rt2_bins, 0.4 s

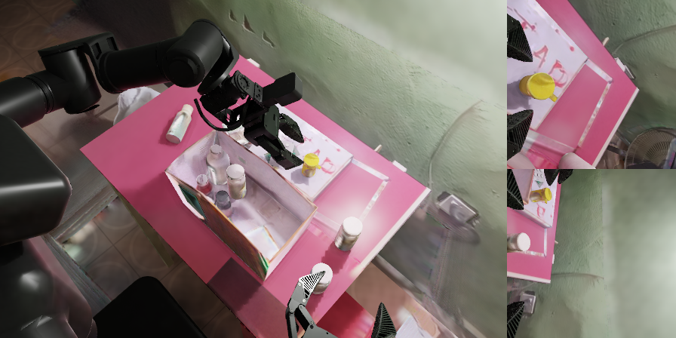R 377 -327 241, 92 28 -27, 28 -96 -4, 95. L 560 -57 118, 44 -48 -76, -74 -67 0, 55. Camera 150 -336 876, 34 37 -86, 72 -70 -1

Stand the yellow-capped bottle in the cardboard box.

0 128 128 128 128 128 128 0 138 119 111 129 128 128 109
